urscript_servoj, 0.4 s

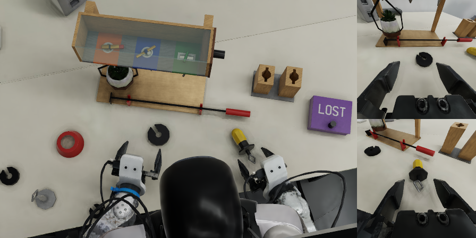R joints 43 -26 -2 -40 22 8 14, 163 -163 29, 83 28 -48, 31 -95 -1, 59. L joints 13 50 -28 -44 -35 14 27, 220 91 52, 85 -34 -41, -37 -93 1, 73. Camera -5 42 1085, 27 -4 -96, -16 -99 0
servoj([0.7437, -0.4562, -0.0418, -0.6900, 0.3863, 0.1395, 0.2495]) # right
rq_move(67) # right
servoj([0.2283, 0.8793, -0.4824, -0.7764, -0.6032, 0.2360, 0.4677]) # left
rq_move(21) # left

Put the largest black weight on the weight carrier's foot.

servoj([0.9954, -0.4987, -0.2022, -0.8680, 0.5147, 0.0882, 0.3052]) # right
rq_move(64) # right
servoj([0.1081, 0.7481, -0.6540, -0.7126, -0.5256, 0.3212, 0.5736]) # left
rq_move(20) # left
